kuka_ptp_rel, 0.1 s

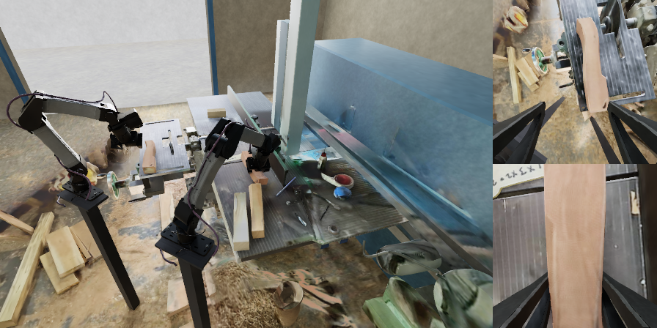R joints -12 133 99 -43 -23 -49, 489 -320 28, 27 35 -90, 65 -75 -9, 52. L joints -32 74 51 -54 -27 -64, 249 223 143, 41 28 -87, 57 -82 1, 85. Camera -468 -782 832, 72 38 -58, 47 -88 0

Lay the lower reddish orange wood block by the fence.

R: PTP_REL {A1 0.31, A2 1.59, A3 0.32, A4 1.41, A5 0.61, A6 0.42}
R: GRIP(10.7)
L: PTP_REL {A1 3.05, A2 -3.72, A3 -0.42, A4 -1.08, A5 1.56, A6 5.57}
L: GRIP(85.8)
